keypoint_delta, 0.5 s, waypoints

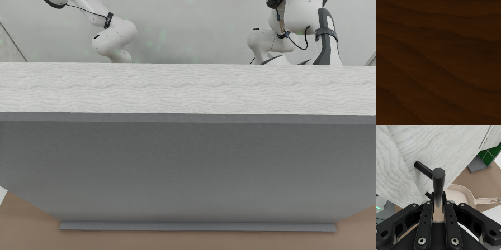R -661 523 685, 71 65 -26, -34 0 -94, 16. L 320 606 278, 21 60 -77, -97 1 -26, 76. Camera 879, 1 80 60, 100 -1 0

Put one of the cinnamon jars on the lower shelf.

R502499496496498485507498514 L500502502488499497510500502
